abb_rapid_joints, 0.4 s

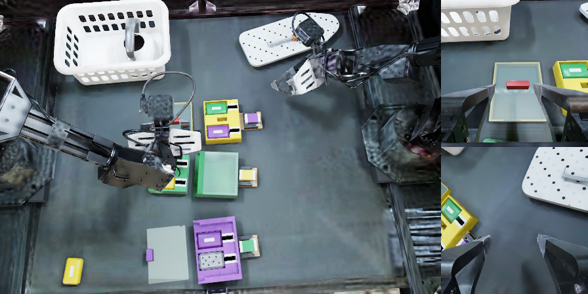R joints -33 -13 62 -26 -3 49, 169 -185 74, 34 58 -74, 64 -72 -27, 57. L joints -14 23 19 -130 -75 49, 64 96 71, 77 1 -64, 0 -100 -1, 49. Camera -279 -7 831, 34 -2 -94, -6 -100 0
T_ROB_R: MoveAbsJ [-32.6,-13.2,62.5,-26.0,-2.8,49.0], vmax, fine, tool0;
T_ROB_R: g_MoveTo 57.0;
T_ROB_L: MoveAbsJ [-14.2,22.8,19.2,-130.3,-75.0,49.4], vmax, fine, tool0;
T_ROB_L: g_MoveTo 49.5;

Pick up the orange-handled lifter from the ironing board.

T_ROB_R: MoveAbsJ [-37.4,-12.8,53.7,-22.8,16.4,68.7], vmax, fine, tool0;
T_ROB_R: g_MoveTo 56.4;
T_ROB_L: MoveAbsJ [-14.1,22.2,18.3,-130.6,-75.4,49.4], vmax, fine, tool0;
T_ROB_L: g_MoveTo 50.6;
